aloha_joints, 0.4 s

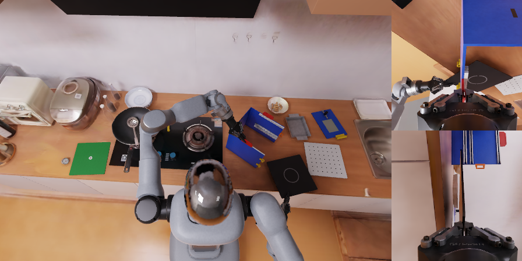R joints 33 -65 -141 108 -42 -12 63, 125 -484 25, 91 -42 0, 0 -2 100, 4. L joints 146 84 -99 -66 108 -1 -68, 378 -239 209, -50 -58 -64, 76 -65 0, 6. Camera -138 24 1257, 49 1 -87, -2 -100 -2
[2.550, 1.467, -1.720, -1.149, 1.880, -0.024, -1.187, 0.06, 0.583, -1.128, -2.466, 1.877, -0.740, -0.202, 1.094, 0.04]

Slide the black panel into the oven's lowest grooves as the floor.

[2.550, 1.467, -1.720, -1.149, 1.880, -0.024, -1.187, 0.00, 0.509, -0.909, -2.325, 1.711, -0.760, 0.069, 1.169, 0.00]
